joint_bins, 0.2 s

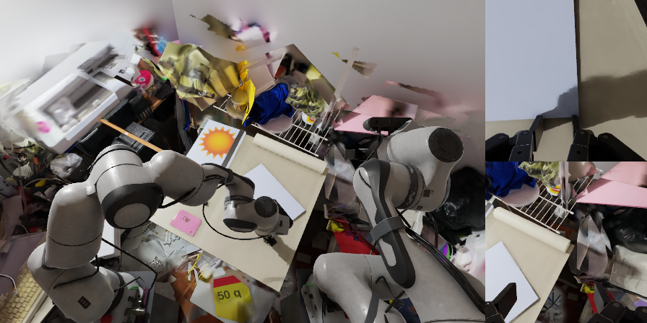R joints -5 -64 -7 -160 -3 126 -9, 348 -451 406, 49 -2 -87, -2 -100 1, 88. L joints -38 35 -30 -122 37 152 -39, 210 -161 14, 4 -8 -100, -83 -55 1, 37. Camera -112 -42 1116, 53 -3 -85, -2 -100 2

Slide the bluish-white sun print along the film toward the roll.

128 128 128 128 128 128 128 255 123 132 130 136 127 124 121 108
